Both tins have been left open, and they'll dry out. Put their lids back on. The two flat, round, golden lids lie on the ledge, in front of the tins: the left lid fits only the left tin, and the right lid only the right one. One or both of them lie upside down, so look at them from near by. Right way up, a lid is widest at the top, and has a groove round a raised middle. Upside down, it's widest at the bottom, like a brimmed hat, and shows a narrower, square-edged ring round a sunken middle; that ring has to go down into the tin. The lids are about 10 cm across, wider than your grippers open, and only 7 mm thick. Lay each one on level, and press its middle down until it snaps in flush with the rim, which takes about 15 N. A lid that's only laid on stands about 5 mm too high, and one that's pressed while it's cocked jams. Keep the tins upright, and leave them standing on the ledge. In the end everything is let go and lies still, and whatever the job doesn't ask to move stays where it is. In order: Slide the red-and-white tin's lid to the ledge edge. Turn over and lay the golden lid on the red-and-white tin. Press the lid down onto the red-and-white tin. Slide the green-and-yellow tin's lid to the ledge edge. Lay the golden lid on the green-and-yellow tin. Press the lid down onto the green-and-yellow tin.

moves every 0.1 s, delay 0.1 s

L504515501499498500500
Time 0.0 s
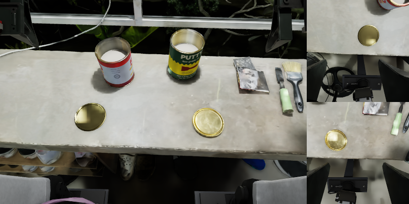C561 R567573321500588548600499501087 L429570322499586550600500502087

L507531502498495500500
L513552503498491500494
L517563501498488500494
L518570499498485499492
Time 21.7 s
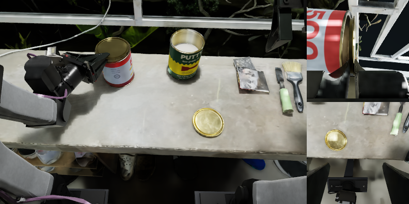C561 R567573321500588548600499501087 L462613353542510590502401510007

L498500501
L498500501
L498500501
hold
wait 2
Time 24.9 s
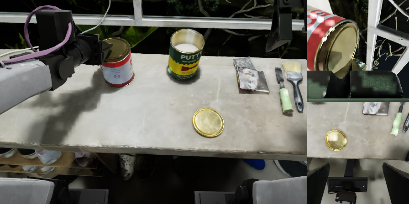C561 R567573321500588548600499501087 L464609359513553583508416553000

L498502502
hold
hold
hold
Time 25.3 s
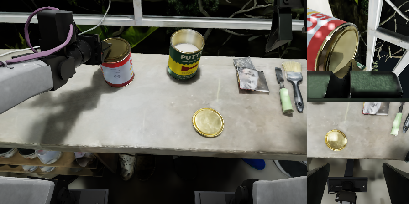C561 R567573321500588548600499501087 L463609359512553584507415553000

L501503502
L502506504
L502509503
L500510501
L500508500
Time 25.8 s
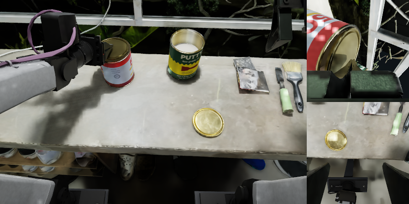C561 R567573321500588548600499501087 L464611360512553584507415553000

L500507500
L500507501
L500507500
L494551478486500505500
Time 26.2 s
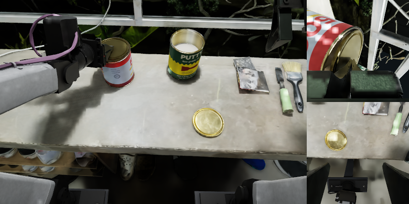C561 R567573321500588548600499501087 L464613361512552584507415552000

L488595457471501511500
L483619438461502515500
L479638422454503519500
L479634423455503518500
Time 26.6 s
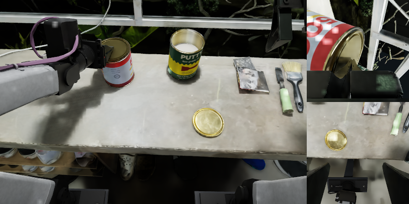C561 R567573321500588548600499501087 L464614360512552584506415552000

L480629425457503518500
L480629425457503518500
L480628425457503518500
L480628425457503518500
L480628425457503518500
L480628425457503518500
L480628425457503518500
L480628425457503518500
L480628425457503518500
L480628425457503518500
L480628425457503518500
L480628425457503518500
L480628425457503518500
L480628425457503518500
L500500500500500500500
hold
L499508498
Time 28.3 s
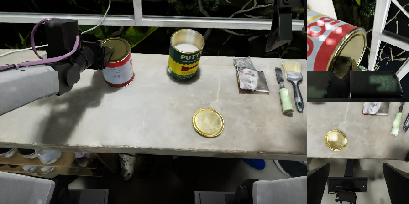C561 R567573321500588548600499501087 L464615360511553584506415553000

L499515495495500501500
R495512500500499500500 L498499492495500502514
R490524500501497500500 L498483488495500502511
R481543497500495501495 L496469483497501502521
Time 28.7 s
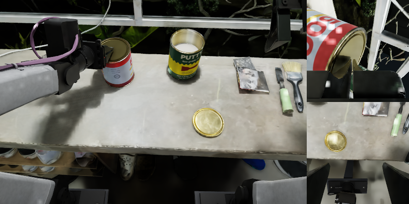C561 R567575322500587548600499501087 L463614359511555583505416555007

R473552494501493501495 L494460482500501502513
R470558493501493501494 L490453477504501501524
R470561492501493501500 L486447473507501501517
R471562492500494501495 L482447467509501500526
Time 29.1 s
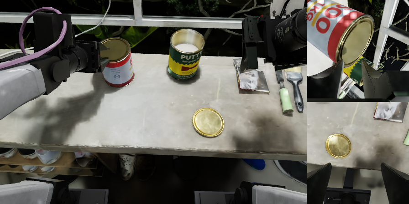C561 R559594322495586550599499510080 L462609349510563577506422563035

R472562492500494501500 L479454461508502500517
R472561493500494501494 L480464456507503500526
R473561492500494501500 L481473452505504501517
R476554492500495501500 L485480456504504501520
